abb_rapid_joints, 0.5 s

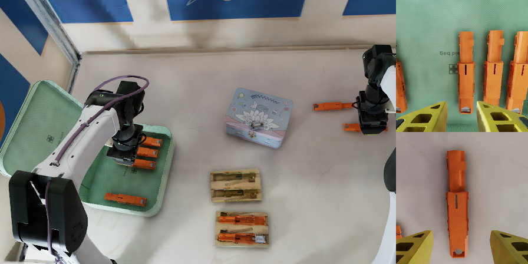R joints -4 134 119 -73 11 89, 456 -374 51, -1 -19 -98, -100 4 0, 47. L joints -8 104 82 -69 -10 -90, 329 288 94, -1 18 -98, 99 -13 -3, 24. Camera 11 7 856, 45 11 -89, 5 -99 -10
T_ROB_R: MoveAbsJ [-4.3,134.1,118.5,-73.5,11.0,88.7], vmax, fine, tool0;
T_ROB_R: g_MoveTo 46.8;
T_ROB_L: MoveAbsJ [-8.0,103.7,81.6,-69.4,-10.0,-89.6], vmax, fine, tool0;
T_ROB_L: g_MoveTo 23.6;

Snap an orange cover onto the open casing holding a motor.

T_ROB_R: MoveAbsJ [-4.9,136.1,117.4,-70.4,11.0,87.0], vmax, fine, tool0;
T_ROB_R: g_MoveTo 46.6;
T_ROB_L: g_MoveTo 23.0;
